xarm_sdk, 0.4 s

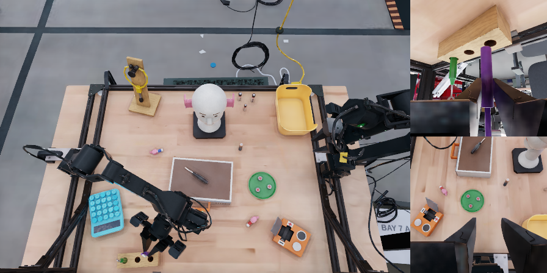R -4 -321 290, 0 54 -84, 100 -1 -1, 30. L -284 170 100, -65 45 -61, -57 -82 1, 13. Camera -308 -17 1031, 40 2 -91, 1 -100 -1
right.set_servo_cartesian([-3.7, -321.0, 289.9, -179.5, -32.6, 89.2])
right.set_gripper_position(316)
left.set_servo_cartesian([-284.3, 169.6, 100.3, 179.1, 52.3, -35.6])
left.set_gripper_position(135)

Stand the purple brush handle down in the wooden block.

right.set_servo_cartesian([-3.8, -321.3, 290.1, -179.5, -32.7, 89.2])
left.set_servo_cartesian([-294.2, 169.9, 99.0, 180.7, 53.8, -34.7])
left.set_gripper_position(0)
